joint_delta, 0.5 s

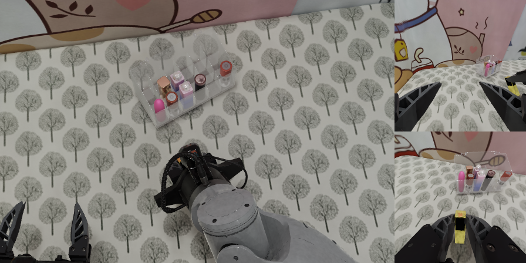R joints -73 -62 43 -119 75 46 -64, 427 -27 65, 67 19 -72, 27 -96 0, 21. L joints 136 -76 -94 -136 -9 13 -4, 363 194 135, 96 -17 -24, -18 -98 -2, 79. Camera 150 -5 952, 35 -5 -93, -15 -99 0

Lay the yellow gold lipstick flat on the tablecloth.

R534426487590529439402497
